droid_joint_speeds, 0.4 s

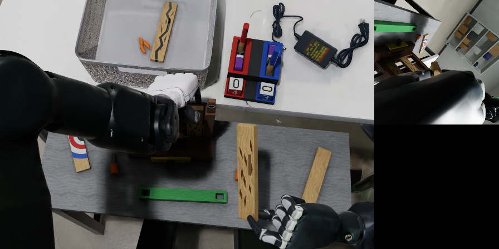R joints -38 -56 66 -22 -77 -5 -51, 267 -51 157, 16 89 -43, -54 45 71, 12, tips -29 91 165, -31 130 175, -32 98 117, -51 101 113, -69 103 108. L joints -112 30 -125 -15 -96 25 41, 464 54 145, -5 -34 -94, 100 6 -7, 23, tips -12 99 168, -14 142 178, 0 104 118, 20 108 119, 38 109 119. Camera 150 50 875, 36 3 -93, 8 -100 0

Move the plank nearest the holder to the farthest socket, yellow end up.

[0.00, 0.00, 0.00, 0.00, 0.00, 0.00, 0.00, 1.00, 0.000, 0.000, 0.000, 0.000, 0.000, 0.000, 0.000, 0.000, 0.000, 0.000, 0.000, 0.000, 0.000, 0.000, 0.000, -0.08, -0.23, -0.31, 0.07, -0.04, -0.23, 0.08, 0.69, 0.000, 0.000, 0.000, 0.000, 0.002, 0.001, 0.000, 0.000, 0.000, 0.000, 0.000, 0.000, 0.000, 0.000, 0.000]
